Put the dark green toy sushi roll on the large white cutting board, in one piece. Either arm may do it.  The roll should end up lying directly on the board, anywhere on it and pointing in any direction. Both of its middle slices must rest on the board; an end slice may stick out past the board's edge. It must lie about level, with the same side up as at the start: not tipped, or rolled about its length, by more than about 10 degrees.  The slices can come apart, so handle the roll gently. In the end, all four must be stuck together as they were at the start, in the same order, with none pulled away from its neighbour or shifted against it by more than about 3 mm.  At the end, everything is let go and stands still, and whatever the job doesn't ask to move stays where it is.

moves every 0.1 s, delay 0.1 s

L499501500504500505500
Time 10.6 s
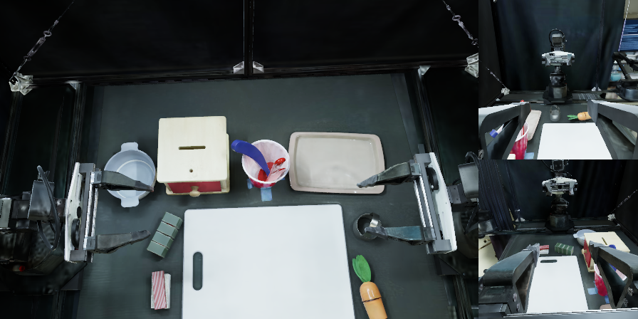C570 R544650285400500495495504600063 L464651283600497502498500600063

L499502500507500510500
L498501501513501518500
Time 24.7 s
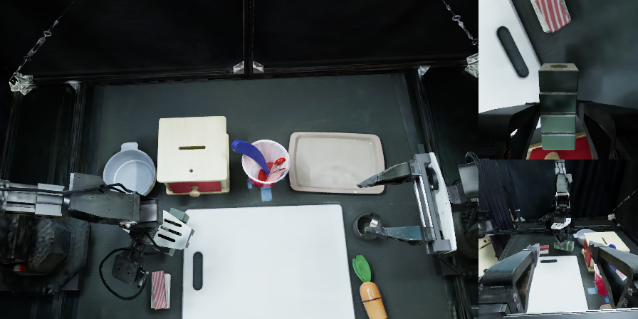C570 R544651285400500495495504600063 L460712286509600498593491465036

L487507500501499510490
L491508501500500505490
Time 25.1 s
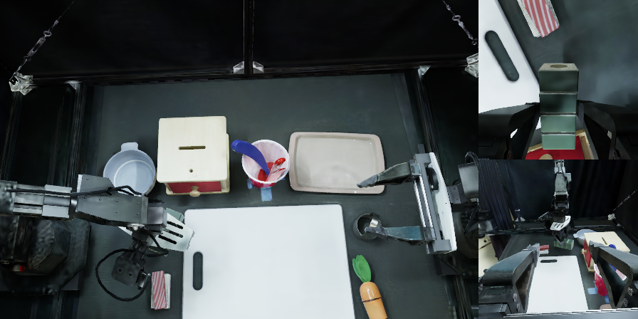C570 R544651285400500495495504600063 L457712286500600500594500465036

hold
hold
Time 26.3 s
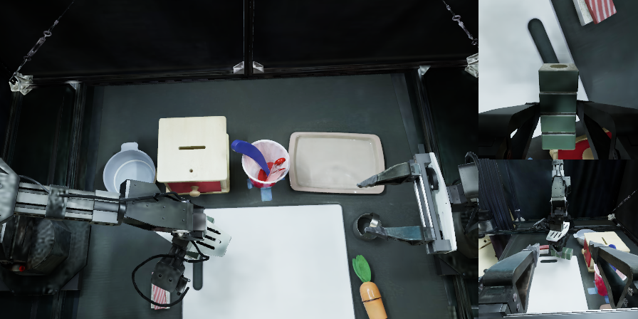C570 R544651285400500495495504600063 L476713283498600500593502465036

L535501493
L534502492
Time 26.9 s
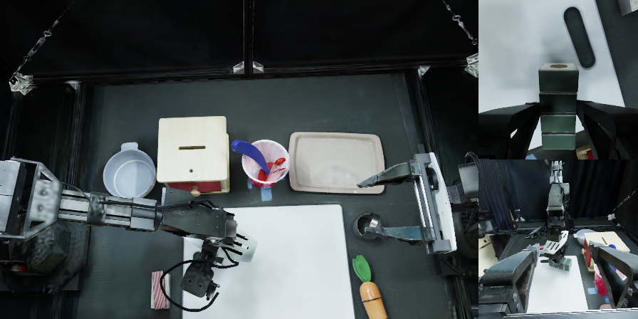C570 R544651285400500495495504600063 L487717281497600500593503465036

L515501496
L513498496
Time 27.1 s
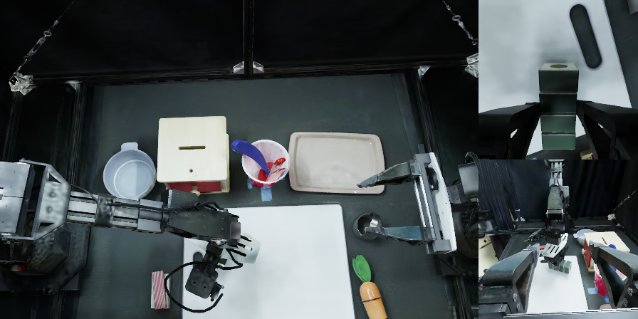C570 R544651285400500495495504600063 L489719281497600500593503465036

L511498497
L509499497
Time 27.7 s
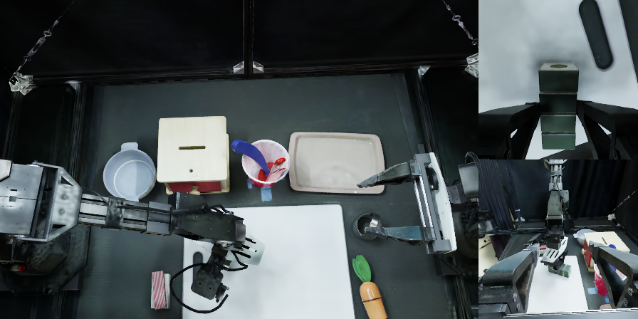C570 R544651285400500495495504600063 L491722280497600500594503465036

L506498497
L506497497
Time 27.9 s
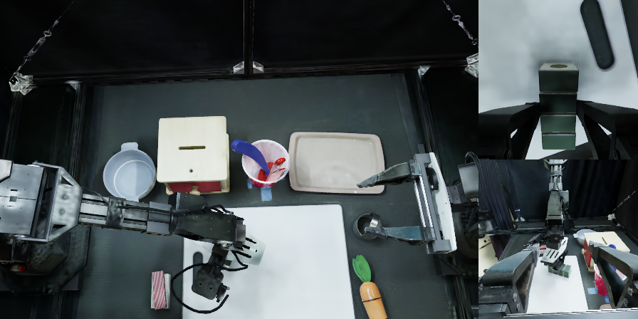C570 R544651285400500495495504600063 L491722280497600500594503465036

L505497497
L505497497
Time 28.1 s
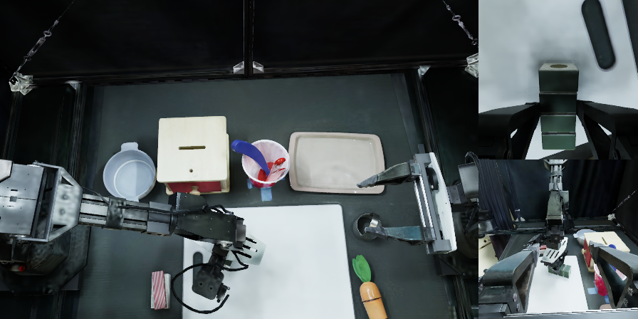C570 R544651285400500495495504600063 L491722280497600500594502465036

L505497497
L505497497
L505497497
L505497497
L504496498500500498514
L502494499500500498507
L503494499500500498521
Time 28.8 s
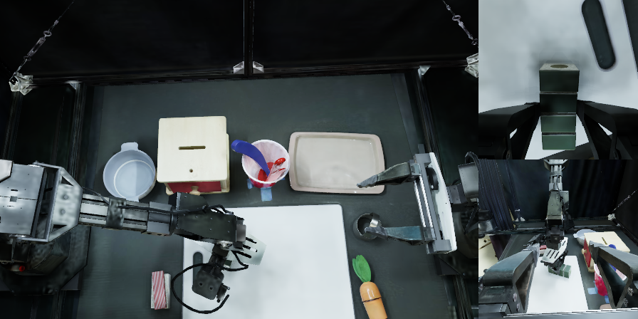C570 R544651285400500495495504600063 L491722280497600500594502465041

L502494498500500498514
L502494499500500498508
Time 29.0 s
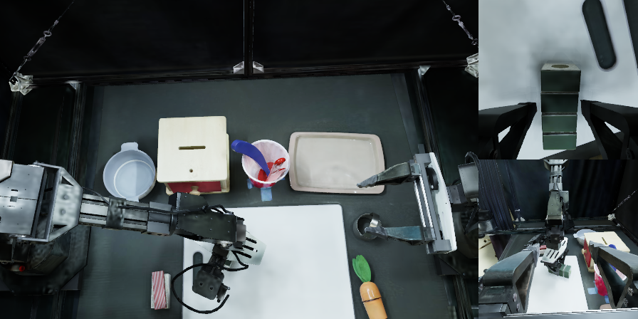C570 R544651285400500495495504600063 L491722280498600500594502465053

L502494499
L502493498
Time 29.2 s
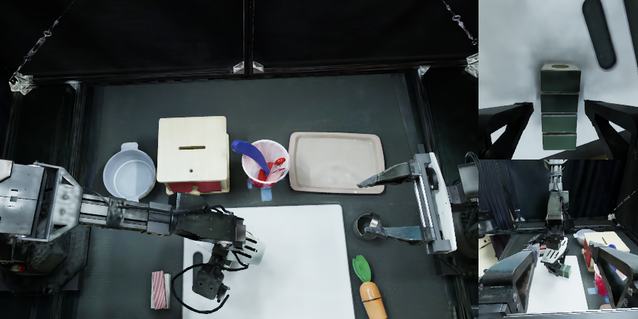C570 R544651285400500495495504600063 L491722280498600500594502465057

L502493498
L505483498500500497506
L507473499500500496506
L510454498500500495500
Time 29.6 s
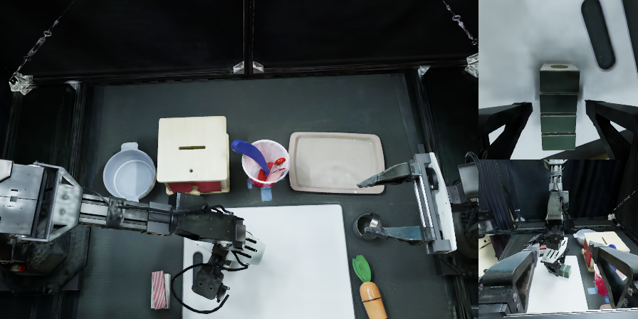C570 R544651285400500495495504600063 L491722280497600500594503465061

L514439498500500493500
L514434498500500492500
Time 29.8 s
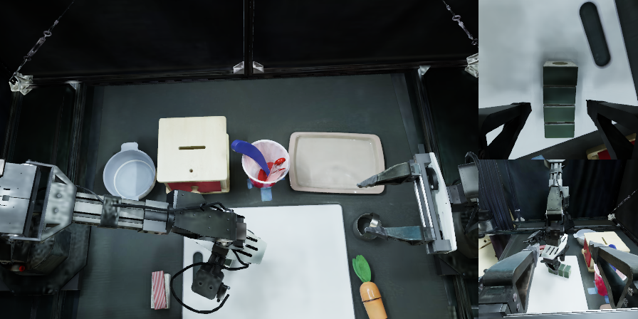C570 R544651285400500495495504600063 L492716280498600500594502465062

L511436498500500492500
L508448498500500494500
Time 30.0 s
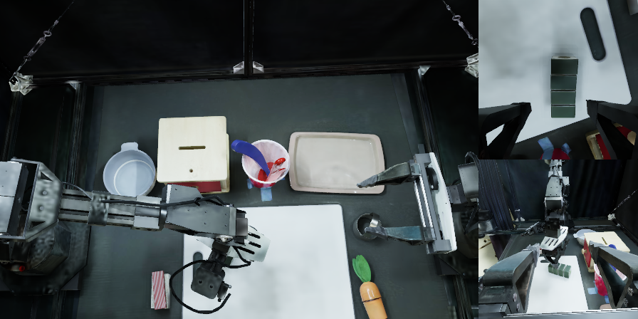C570 R544651285400500495495504600063 L493707281500600500594500465062

L506458498500500495500
L498482498500500499500
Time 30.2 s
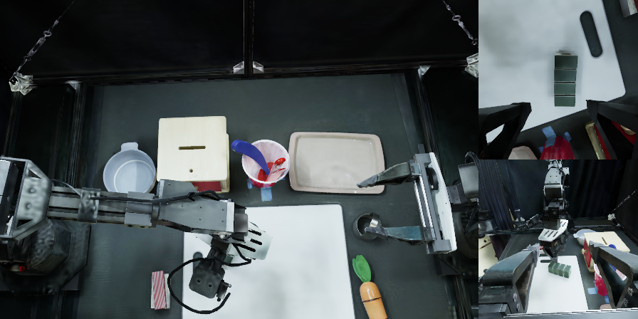C570 R544651285400500495495504600063 L494700281502600500594498465062

L492501499500500503500
L494503498
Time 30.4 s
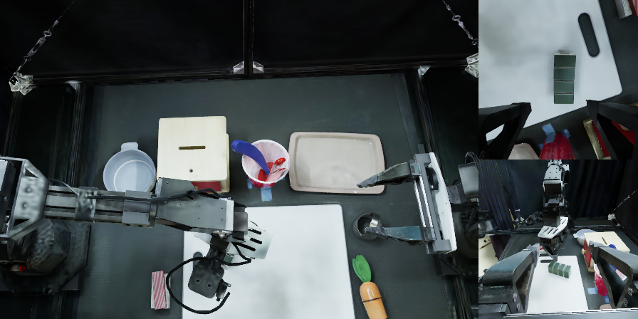C570 R544651285400500495495504600063 L493699281501600500594499465062

L496501498
L499498498
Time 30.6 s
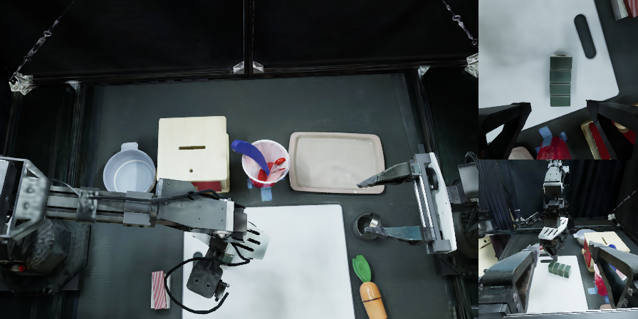C570 R544651285400500495495504600063 L492700281499600500594501465062

L500497498
L500496499
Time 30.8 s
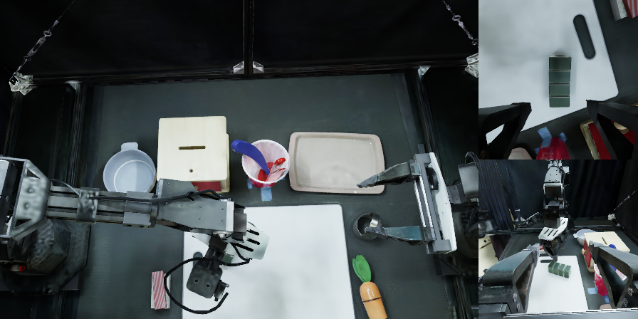C570 R544651285400500495495504600063 L492700281498600500594502465062

L500496498
L500496499
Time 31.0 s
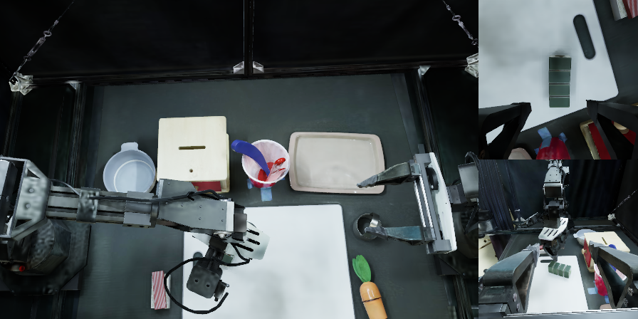C570 R544651285400500495495504600063 L492700281498600500594502465062

L501496498
L501496499
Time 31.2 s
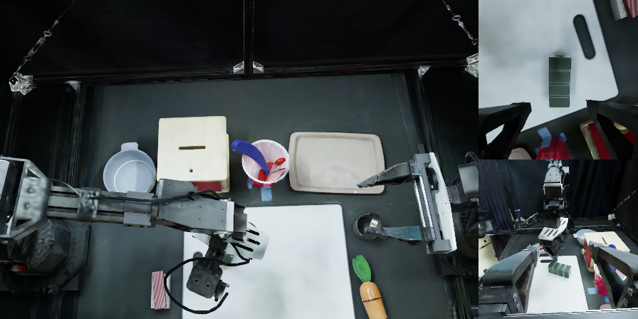C570 R544651285400500495495504600063 L492700281498600500594502465062

L500496498
L500496499
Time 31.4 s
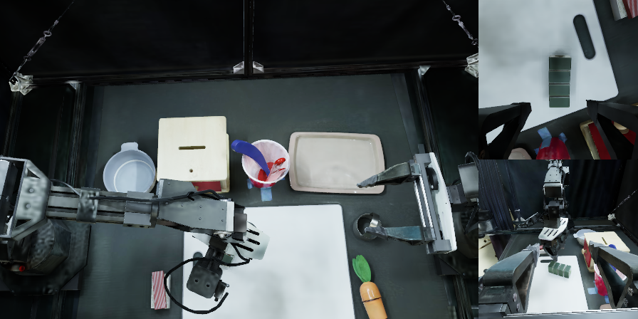C570 R544651285400500495495504600063 L492700281498600500594502465062

L500496499
L500496499
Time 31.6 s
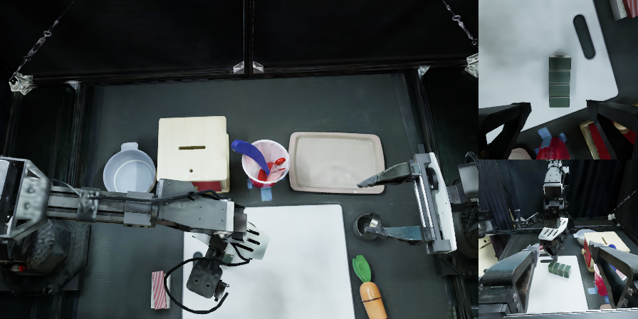C570 R544651285400500495495504600063 L492700281498600500594502465062

L500496498
L501496498
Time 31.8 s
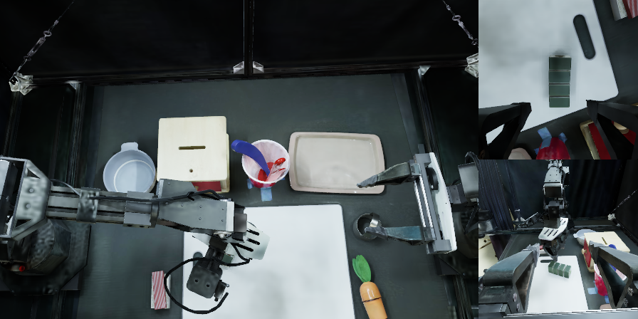C570 R544651285400500495495504600063 L492700281498600500594502465062

L500496499
L500496499
L501496499
L500496499
L501496499
L500496499
L501496499
L501496499
L500496499
L501496499
L501496499
L500496499
L500496499
L501496499
L501496499
L501496499
L501496499
L501496499
L501496499
L501496499
done
